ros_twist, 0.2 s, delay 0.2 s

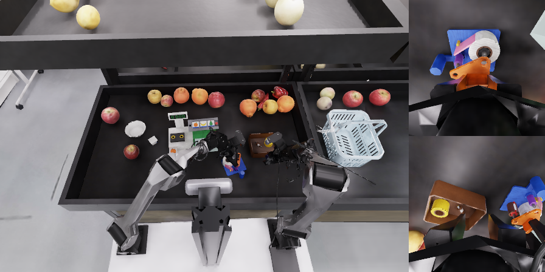R 334 -304 132, 42 24 -88, -48 88 1, 34. L 361 -144 86, 10 -41 -91, 96 29 -2, 33. Camera -160 -4 1084, 54 0 -84, -3 -100 -2

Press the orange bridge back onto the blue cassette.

right_twist: {linear: {x: 0.000, y: 0.000, z: 0.000}, angular: {x: 0.00, y: 0.00, z: 0.00}}
right_gripper: {position: 0.036}
left_twist: {linear: {x: 0.000, y: 0.000, z: 0.000}, angular: {x: 0.00, y: 0.00, z: 0.00}}
left_gripper: {position: 0.000}
